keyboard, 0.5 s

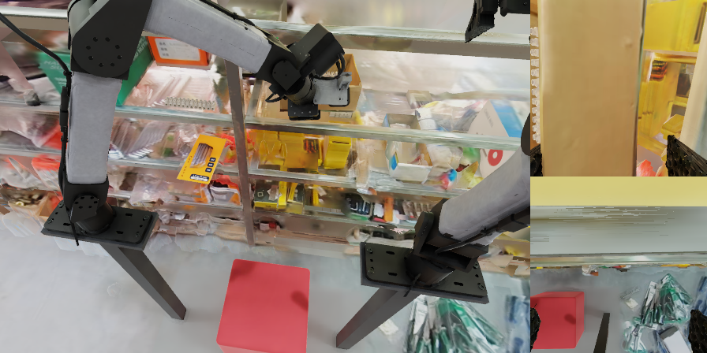R 374 230 466, 9 89 45, 99 -2 -17, 94. L 107 448 589, 32 71 63, 1 66 -75, 65. Camera 1243, 0 78 62, 100 0 0

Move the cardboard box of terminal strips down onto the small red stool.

L> d3 r19 w1 i1 x53
